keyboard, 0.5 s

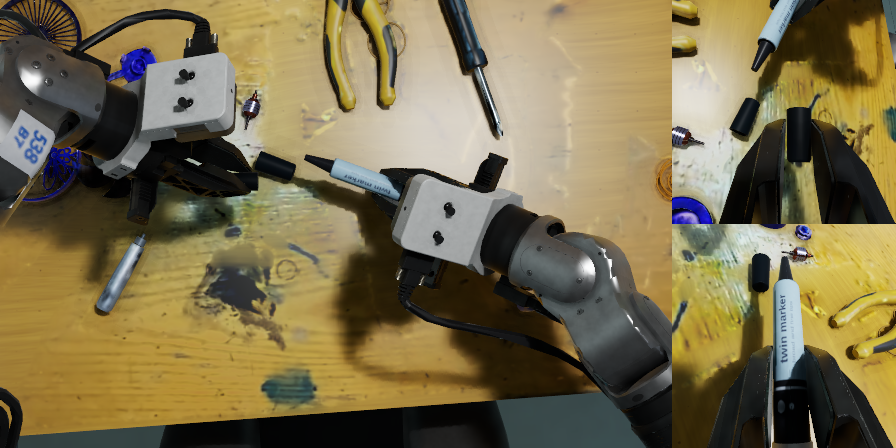R 54 670 79, -72 56 40, 33 -23 92, 16. L -62 637 83, 71 66 -24, 1 -35 -94, 13. Camera 721, 2 100 7, 100 -2 0

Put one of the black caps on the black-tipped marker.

R> a13 r25 s1 i9 q17 l1 x16 L> x13
